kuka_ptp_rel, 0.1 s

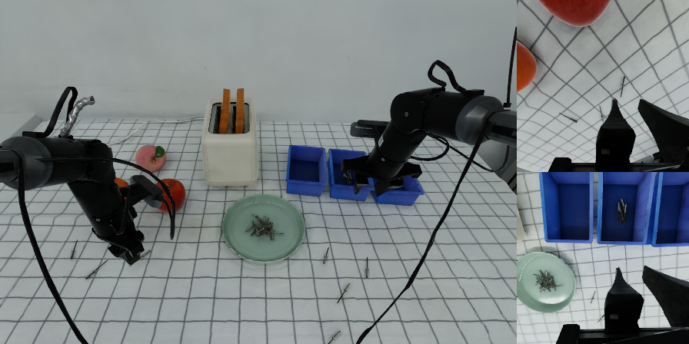R joints 12 112 -87 -2 56 20, 425 -209 100, 22 0 -98, -8 -100 -2, 37. L joints -4 102 -61 -1 55 37, 309 273 47, -4 1 -100, -66 -75 2, 38. Camera 18 37 513, 74 -2 -67, -2 -100 2

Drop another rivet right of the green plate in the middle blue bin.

R: PTP_REL {A1 1.52, A2 -2.82, A3 5.19, A4 0.31, A5 -0.45, A6 3.30}
R: GRIP(37.5)
